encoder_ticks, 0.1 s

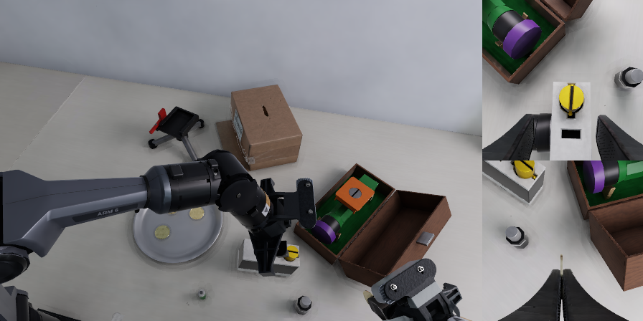R joints -23 50 -27 34 59 -75, 176 -241 151, 41 39 -83, 70 -72 1, 1. L joints -53 108 -82 -14 46 35, 252 -77 137, 13 -40 -91, -98 -20 -6, 47. Camera 1 -67 688, 58 15 -80, 25 -97 0
1786,2611,1741,2437,2722,1198,1,1443,3276,1117,1892,2577,2444,47

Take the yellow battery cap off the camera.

1786,2611,1742,2438,2721,1198,0,1453,3305,1067,1865,2622,2465,46
